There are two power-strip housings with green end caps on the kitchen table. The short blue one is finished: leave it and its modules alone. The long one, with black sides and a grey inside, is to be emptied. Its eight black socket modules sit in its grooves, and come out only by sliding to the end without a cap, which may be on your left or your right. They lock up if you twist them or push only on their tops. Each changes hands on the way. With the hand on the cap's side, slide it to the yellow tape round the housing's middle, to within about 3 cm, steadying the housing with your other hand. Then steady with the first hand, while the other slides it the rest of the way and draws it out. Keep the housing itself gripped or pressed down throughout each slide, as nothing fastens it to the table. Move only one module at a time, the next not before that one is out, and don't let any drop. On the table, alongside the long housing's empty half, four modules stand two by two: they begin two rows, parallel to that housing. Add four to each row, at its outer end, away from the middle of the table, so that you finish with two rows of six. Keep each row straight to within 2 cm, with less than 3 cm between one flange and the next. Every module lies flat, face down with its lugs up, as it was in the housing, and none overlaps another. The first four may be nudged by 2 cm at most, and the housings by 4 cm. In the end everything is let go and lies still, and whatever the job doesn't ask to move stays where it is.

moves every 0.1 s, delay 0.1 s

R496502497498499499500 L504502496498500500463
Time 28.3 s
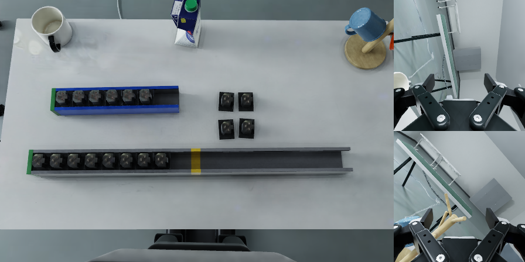C577 R620653340485500599570429510088e620634218 L387666360520508598513401505088e393636242

R491505494496498499500 L509503493496500499463
R485509490494497498500 L515505486493500499474
R481511487492496496500 L518507482490500499493
R478513484490495496500 L523508478489501499500
R476514483489494496500 L524508477488500499500
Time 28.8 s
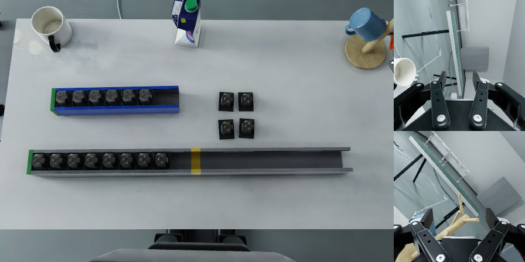C577 R613657336481510598567428521088e622630215 L394668355520519596511402517051e387631235

R474515482489494495500 L526509477487500498500
R475515482489494495500 L526508477488500498500
R475515482489494496500 L526508477488500499500
R475515482489495496500 L526509477488501499500
R474515482489494496500 L526508478488501498500
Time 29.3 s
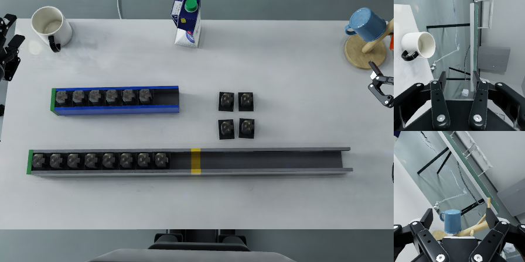C577 R599665326472533590557430543088e624620211 L409674342520542589508409541051e382623227

R474515482489494496500 L526508478488500498500
R476515483489495495500 L527507478488500498500
R475513483489494495500 L528507478488501498500
R474513483489494496500 L527507479489501499500
R475513483490494496500 L527507479489500499500
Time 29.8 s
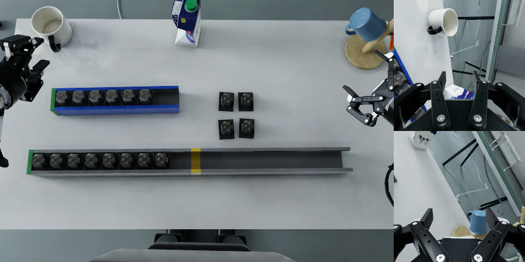C577 R587672318467551580548436560088e625616212 L420679331521559578506419559051e381620226

R475513483490494496500 L528508478488500498500
R475514484490494496500 L530509478488501497500
R473514484490494496500 L529509479488501498500
R473514483490494496500 L529509479488501498500
R473513484490494497500 L530509479488501498500
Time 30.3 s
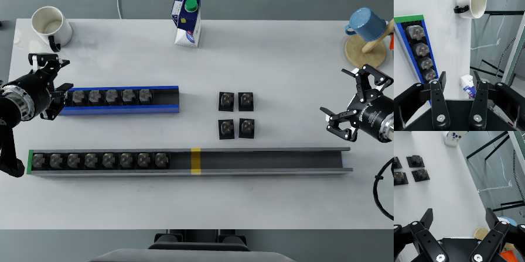C577 R575680309465568564536446576088e624617215 L433684319522574563503434576051e383619230

R473513484489494497500 L529510478488501498500
R473514484490494496500 L529509478488501498500e507495517
R473514484490494496500 L529509478488500498500e509493519
R473514483489494497500 L528507481489501498500
R473513485490494497500e493501525 L529509479489501498500
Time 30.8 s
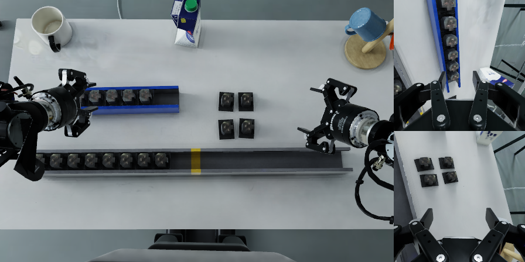C577 R563688300465582546524461589088e622623223 L447690307525586545501453588051e386619238

R474514485490494497500e491498528 L527511479488500498500
R476515485490494496500 L529511478488501498500e514495521
R475516484490494496500 L528511479488501498500e515488522
R474516484490494496500 L526509482489501499500
R474516484489494496500e482483537 L525509482489500499500
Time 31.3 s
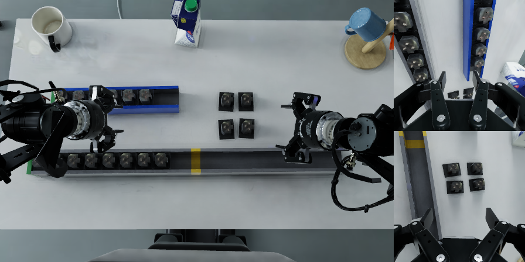C577 R550696292467591525513478597088e617625236 L461696295528593524499475597051e393618247

R476515485490494496500e479475539 L526511481489500499500e521487522
R479515487491494495500 L525511482489501499500
R478516486490494495500 L526511482489501499500
R486510492494496497500 L516507488493500499500
R488509494498497498500 L513506491497501500500
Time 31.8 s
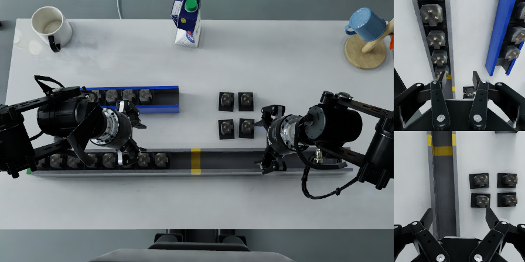C577 R538704283472596504503496600088e606619253 L473702285531595505499495600051e402615257

R486511491497498499500e485496514 L514508489497500500500e513496509
R486510490497498499500 L515508487496500500500
R493506497 L509504493
R493505496 L508504495
R493507495e490494508 L507506494e509493506
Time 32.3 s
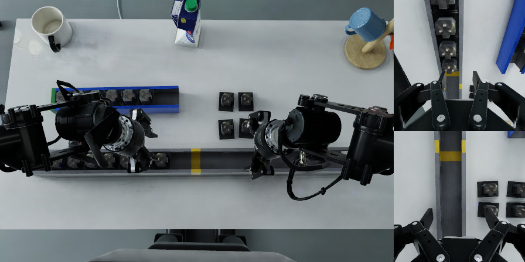C577 R533708280473596501500499600088e600618258 L479705280531595501498500600051e407615260

R493506494e489492509 L508505493e510491506
R495504497 L506502495
R495504496 L506502495
R496503497 L504502496
R496503496e490491507 L505503495e510489505
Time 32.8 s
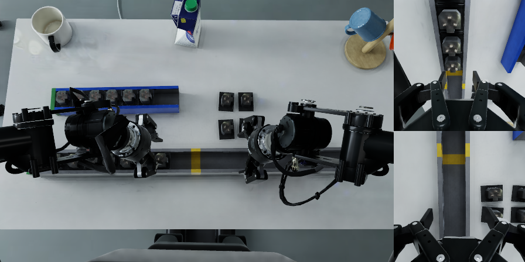C577 R530711278473596501500499600088e597617261 L482707278531595501498500600051e411613262

R495504497e488489508 L506503494e512486506
R497503499 L503501498
R498501499 L502500499
hold
hold
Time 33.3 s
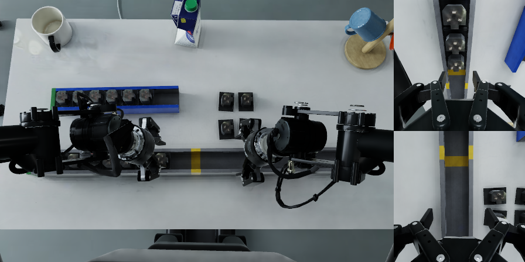C577 R528712277473596500500500600088e594615263 L483708276531595500498500600051e414610264

hold
R499502499 L500503498
R498504498 L499505496
R499504498e491493505 L499505496
R499505498e489490506 L499506497e508489503
R500505501 L499507498e511487504
R500504499 L498504501
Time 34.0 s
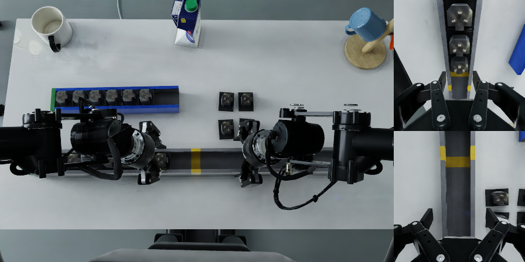C577 R528714276473596500500500600088e591613264 L483710275531595500498501600051e415610264

R500504500 L499504501
R499506499e489493506 L499506501
R499505500e487490506 L499506500e509493503
R501504501 L499506500e511492504
R501505501 L499506502
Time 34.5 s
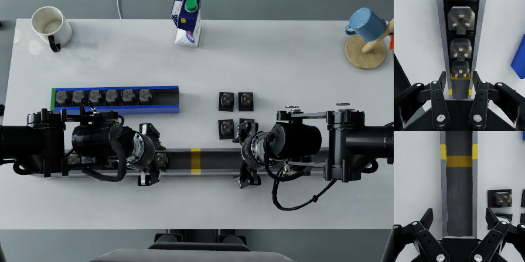C577 R527716276473596500500500600088e588611266 L483713274531595500498501600051e418608265

R500505500 L500505501
R500505500e490496504 L500506500
R500506500e489495505 L500507501
R501504501 L499506501e508497502
L499504500e508495502
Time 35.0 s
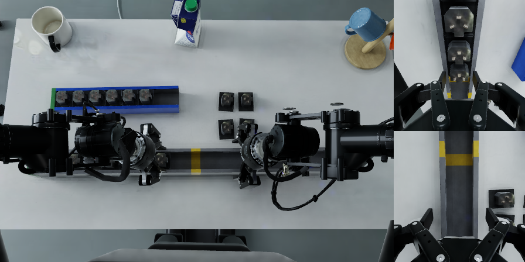C577 R528719276473596500500500600088e585610267 L483715274531595500499500600051e420608266

L499502502
L500503502
Re493495502 L500503501
Re492494503 L500503500
L500503500
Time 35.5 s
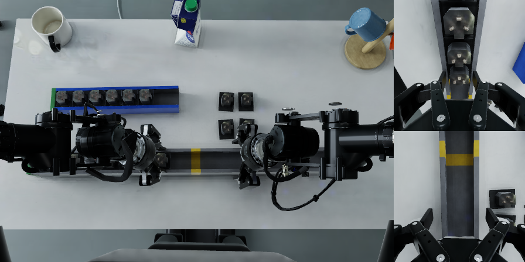C577 R528719276473596500500500600088e584609267 L483717275531595500499500600051e422607267

L499504501
L499504501
L499503500
L500500500
hold
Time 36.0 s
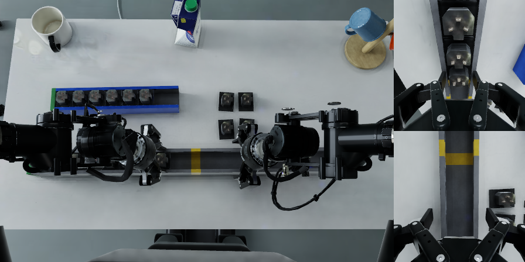C577 R528719276473596500500500600088e584609267 L483717275531595500499500600052e422608267

L500499500
L499498500
hold
hold
hold
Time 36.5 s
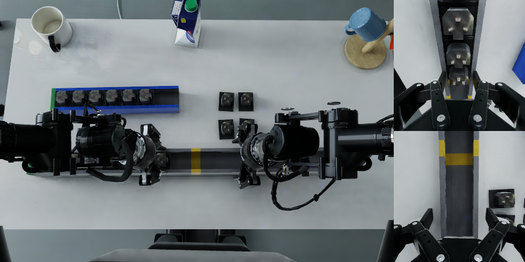C577 R528719276473596500500500600088e583609268 L483717275531595500499500600052e422607267

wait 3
R500501500500500500494 L500498500500500500495
R500502500499500499494 L500497500500500500495
R500502500499500499487 L501497500500500500487
R500501499500500499487 L501499500500500500487
R501500499500500500487 L501500500500500499487
R500500498500499500487 L501500500500500500487
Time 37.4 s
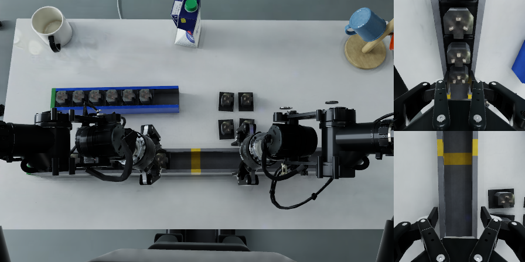C577 R528719276474597500500500600071e582609268 L483716275531595500499500600036e422607267

R500500499500500500487e496496501 L503500500500500500490e507497502
R501501499500500500489 L506500499500500500492
R500500500500500500491 L512500501500500500494
R500500500500500500494 L517500502500500500494
R500500500500500500494 L524500501501500500504
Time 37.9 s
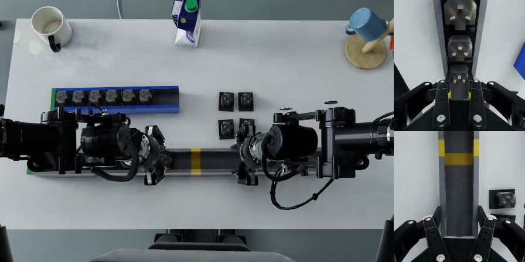C577 R528719276474597500500500600062e582608268 L486716275531595500498501600032e426607268

R500500500500500500504 L527501501
L529501500
L529501500e527502504
L526501500e526500503
L522500501
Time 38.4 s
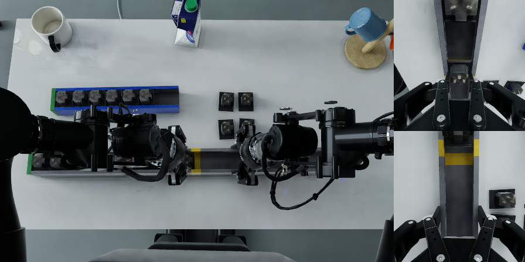C577 R528719276474597500500500600062e582608268 L500716274531595500498501600032e436609270

L515500501
L510500501
L505500501500500500514
L503500501500500500514
R500500500500500500516 L500500501500500500540
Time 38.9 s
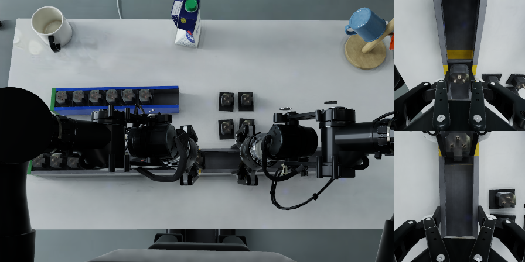C577 R528719276474597500500500600062e581608268 L505716274531595500498500600040e441609270

R500500500500500500516 L498500501500500500535
R498495500500500500512e496494501 L493500502500500500522
R496491500e495490500 L489500501500500500506
R488488501 L482500501
R482488500 L477500501
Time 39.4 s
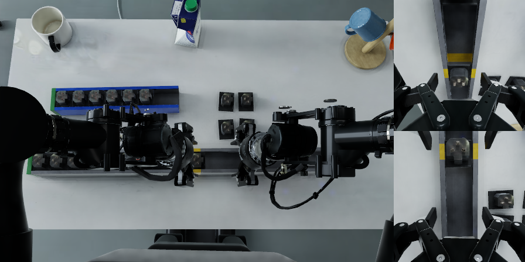C577 R526717276474597500501500600078e579606269 L501716274531595500499501600078e438608270

R474491500500499500494 L472500501
R471495500500499500494 L471501501
R481498501501499501487 L482501501
R484499501501500500487 L485502501
R482500500500500500487e480498503 L483503500
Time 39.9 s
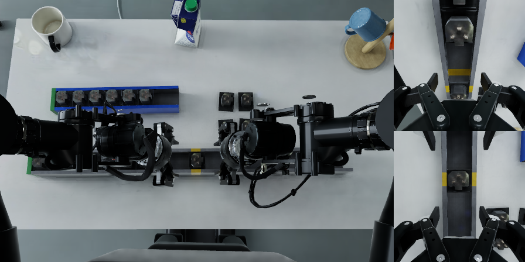C577 R516714276474597500500500600066e573605270 L491716275531595500498500600078e430606269

R480500499500499501487e478498503 L481504500
R489500501500499500487 L489503500
R491500501500500500492 L492504500
R491500501 L492506499
R491500500 L491506499
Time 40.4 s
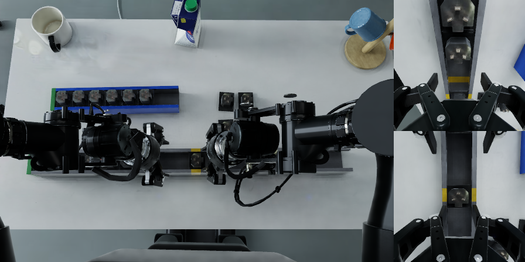C577 R509714276474596499500501600047e566605271 L485718275531595500499500600078e426606268

R492501500 L493505499
R492501500 L494505500
R495501500 L496503500
R495500500e492498500 L497504500
R494500500e491498500 L497506501
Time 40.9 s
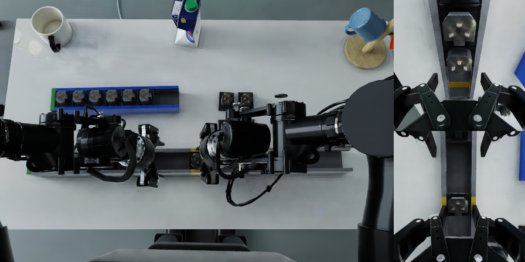C577 R505714276474596499500501600047e563606271 L482720275531595500499501600078e425607268

R495500501 L497505501
L499503501
hold
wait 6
R501500500500500500494 L500500500500500500494
R501500500500500500494 L500500500500500500494
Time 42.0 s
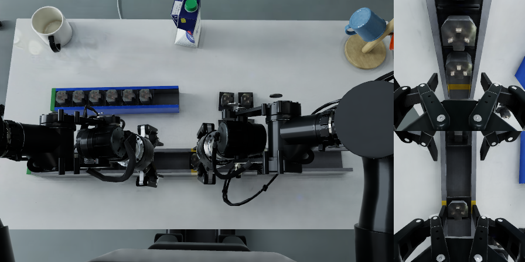C577 R504715276474596500500500600046e561605271 L482721275531595500498501600077e425608268

R501500500500500500487 L500500500500500500487
R502500500500500500487 L500500500500500500487
R505500500500500500487 L500500500500500500487
R509500500500500500490 L500500500500500500490
R516500500500500500494 L500500500500500500491
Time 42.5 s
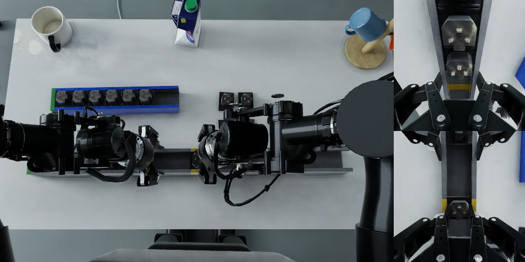C577 R505714276474596500500500600032e563605271 L482721275531595500498501600063e425608268

R522500500500500499494 L500500500500500500494
R531500500500500499494 L500500500500500500494
R536500500500500500504 L500500500500500500504
R536500500
R536499500
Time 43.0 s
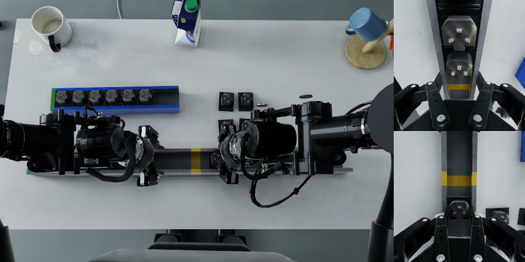C577 R518715276474596500499500600033e572602270 L482721275531595500498501600062e425608268

R537499500
R535500500
R535500500
R536499500
R535499500
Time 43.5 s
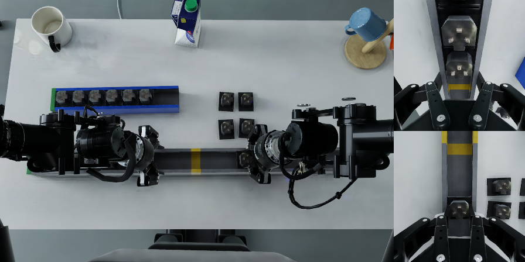C577 R536715276474596500499500600033e584599266 L482721275531595500498501600062e425608268

R535500500e526498487
R536500500e527499485
R535500499
R535500500
R536500500
